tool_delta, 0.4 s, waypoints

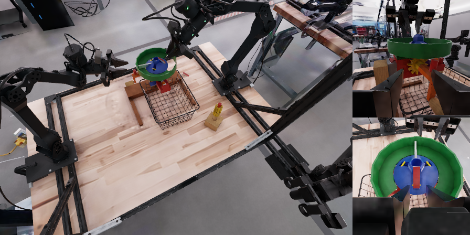R -26 468 574, -67 72 -18, -28 -2 96, 20. L -223 529 561, 100 -2 5, 5 0 -100, 38. Camera 774, 1 87 50, 100 -1 0

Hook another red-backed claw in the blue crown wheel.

R500500500500500500499 L506544466515498499499
